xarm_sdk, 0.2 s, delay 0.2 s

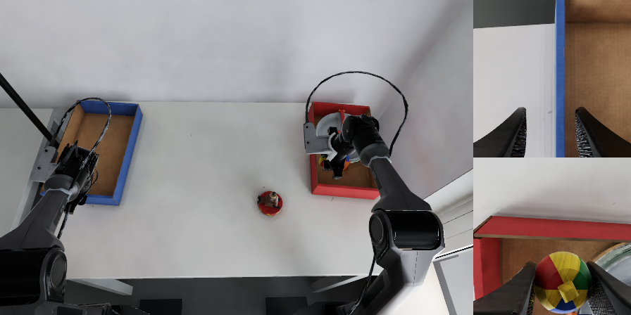R 409 -284 91, 11 1 -99, 99 -2 11, 40. L 295 394 99, 3 40 -92, 100 -4 1, 40. Camera -3 1 850, 48 -3 -87, 1 -100 3
right.set_servo_cartesian([408.8, -284.3, 91.1, 173.7, -0.4, 89.0])
right.set_gripper_position(364)
left.set_servo_cartesian([294.9, 393.6, 99.3, 179.1, -23.7, 87.8])
left.set_gripper_position(360)

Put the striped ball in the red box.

right.set_servo_cartesian([406.7, -292.1, 68.6, 173.8, -0.4, 89.1])
right.set_gripper_position(0)
left.set_servo_cartesian([295.1, 393.6, 99.5, 179.0, -23.7, 87.8])
left.set_gripper_position(363)
